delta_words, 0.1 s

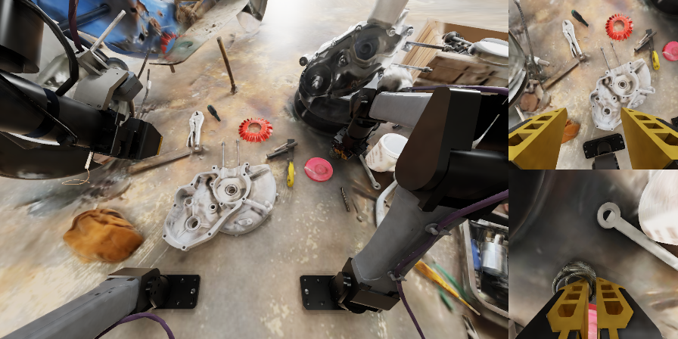R 322 502 362, 16 98 11, 61 -1 -79, 6. L -225 238 206, 12 89 45, 97 0 -26, 67. Camera 531, -1 86 51, 100 1 0

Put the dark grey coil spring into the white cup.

R right 17 up 77 near 4 tipnear 1 ccw 2 tipright 3 close 6 L right 0 open 1
